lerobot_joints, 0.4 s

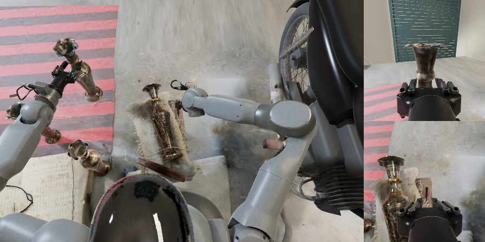R joints -133 -61 83 92 154 -18 39, 586 -74 401, 39 16 -91, 12 -99 -12, 23. L joints 1 -19 39 -85 -80 3 2, 723 384 584, 94 -25 -21, -26 -97 0, 50. Camera 43 -43 1472, 40 -3 -92, -3 -100 1
{"right_j1.pos": -133.4, "right_j2.pos": -61.4, "right_j3.pos": 83.2, "right_j4.pos": 92.3, "right_j5.pos": 153.7, "right_j6.pos": -18.3, "right_j7.pos": 38.9, "right_grip.pos": 24, "left_j1.pos": 0.9, "left_j2.pos": -18.6, "left_j3.pos": 39.2, "left_j4.pos": -84.9, "left_j5.pos": -79.8, "left_j6.pos": 2.6, "left_j7.pos": 1.8, "left_grip.pos": 52}

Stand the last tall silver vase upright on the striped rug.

{"right_j1.pos": -143.4, "right_j2.pos": -65.0, "right_j3.pos": 86.0, "right_j4.pos": 83.2, "right_j5.pos": 151.5, "right_j6.pos": -18.9, "right_j7.pos": 38.6, "right_grip.pos": 23, "left_j1.pos": 6.9, "left_j2.pos": -19.4, "left_j3.pos": 38.7, "left_j4.pos": -80.5, "left_j5.pos": -79.5, "left_j6.pos": -3.8, "left_j7.pos": 0.9, "left_grip.pos": 10}
